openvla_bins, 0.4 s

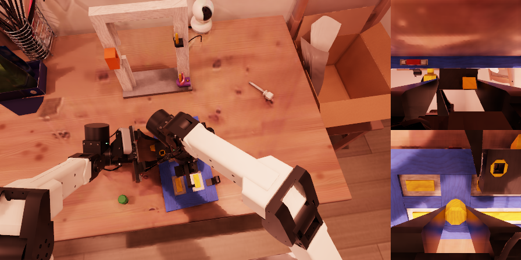R -34 98 729, -1 40 91, -21 -89 39, 26. L -105 64 750, 91 -5 40, -22 -89 39, 56. Camera 752, 0 -40 -91

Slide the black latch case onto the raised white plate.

128 128 128 128 128 128 0 119 118 121 128 123 125 160
